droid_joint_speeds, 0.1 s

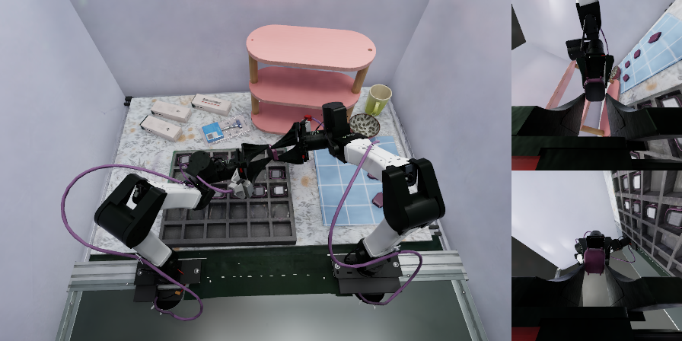R joints 16 92 56 1 -68 82, 286 -42 234, 5 97 -22, -40 -18 -90, 40. L joints -34 91 31 72 48 57, 282 -12 229, 13 -98 14, -39 -18 -90, 41. Camera -197 9 938, 51 1 -86, -2 -100 -3

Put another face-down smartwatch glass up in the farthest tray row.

[0.00, 0.00, 0.00, 0.00, 0.00, 0.00, 0.30, 0.00, 0.00, 0.00, 0.00, 0.00, 0.01, 0.68]
